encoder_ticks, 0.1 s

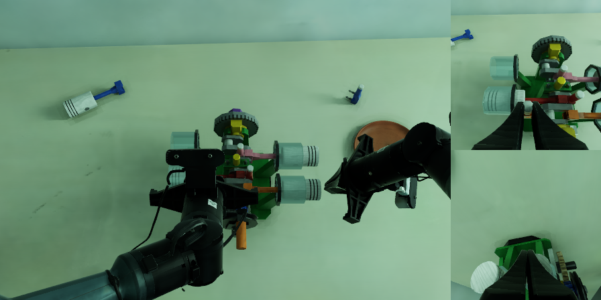R joints 6 95 -55 31 53 96, 297 -185 121, 9 43 -90, -95 31 5, 0. L joints -62 93 -60 53 52 -92, 288 48 198, 71 0 -70, -1 -100 -1, 10. Camera 18 12 855, 44 0 -90, -2 -100 -1
2117,3133,1418,2401,2655,3136,0,1342,3106,1360,2647,2644,1004,10

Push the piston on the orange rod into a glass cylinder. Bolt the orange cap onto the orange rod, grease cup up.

2127,3135,1417,2403,2651,3145,0,1342,3106,1360,2647,2644,1004,0
